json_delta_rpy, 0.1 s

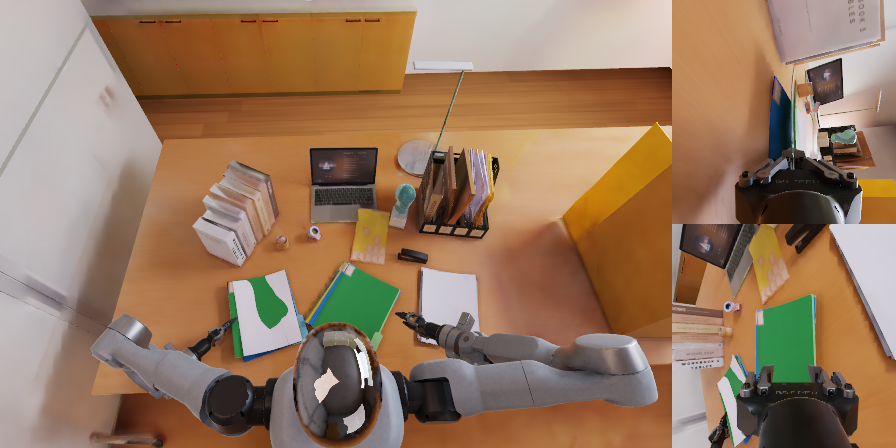R 275 -246 153, 53 53 -66, -38 -55 -75, 51. L 338 362 38, 73 -64 -24, 6 -30 95, 3. Camera -83 11 1361, 53 -4 -85, -6 -100 1

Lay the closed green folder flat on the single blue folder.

{"left": {"grip": 0.00}}
